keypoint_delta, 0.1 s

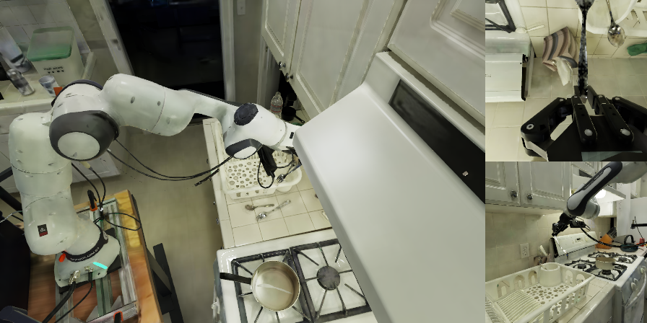R 231 666 583, 66 72 22, -28 -3 96, 15. Camera 966, 0 77 64, 100 0 0

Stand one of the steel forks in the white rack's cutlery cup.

R491501531517476521527474494
